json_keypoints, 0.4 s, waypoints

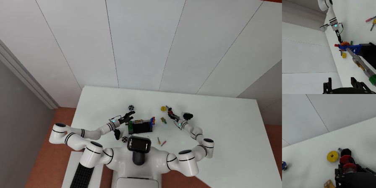R 470 -257 33, 68 43 -59, 16 -87 -46, 42. L 343 79 247, 64 -67 -37, -33 20 -92, 55. Camera -161 6 1423, 51 2 -86, 8 -100 3
{"right": {"points": [387.4, -308.4, 103.7, 464.6, -229.6, 47.3, 474.4, -283.7, 19.0]}, "left": {"points": [266.4, 160.2, 291.5, 330.6, 86.8, 212.2, 355.4, 72.1, 281.2]}}

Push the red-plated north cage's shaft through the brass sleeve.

{"right": {"points": [387.3, -308.5, 103.7, 467.9, -247.9, 37.7, 471.0, -265.4, 28.6]}, "left": {"points": [269.5, 143.1, 288.4, 347.5, 82.2, 210.5, 348.2, 45.4, 277.4]}}
